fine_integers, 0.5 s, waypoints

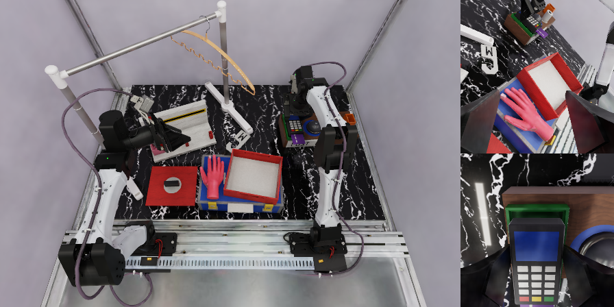R 500 -259 99, 36 2 -93, 7 -100 1, 59. L 274 168 300, 53 -84 -13, -68 -51 53, 77. Camera -171 12 947, 50 0 -86, 0 -100 0
49956,-25878,9900,-30810,-1063,-5784,5928,27438,16756,29971,18015,-4118,11422,7750

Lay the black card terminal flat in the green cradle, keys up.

50462,-25879,9405,-30742,-1197,-6057,4502,27434,16754,29955,18031,-4097,11403,7742
